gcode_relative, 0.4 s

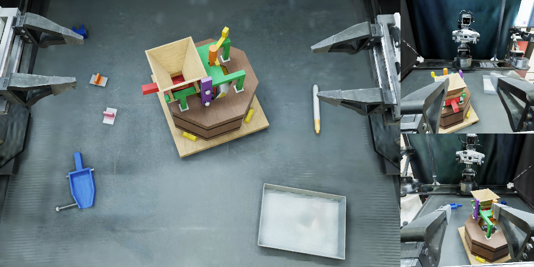R -8 -174 297, -3 100 2, 100 3 4, 62. L 4 171 307, 0 -100 5, -100 1 7, 62. Camera -247 -8 722, 33 1 -94, 0 -100 0

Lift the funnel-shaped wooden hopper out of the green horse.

T2 G91 G1 X16.4 Y-17.5 Z0.4 A9.4 B3.2 C3.7 S30.4
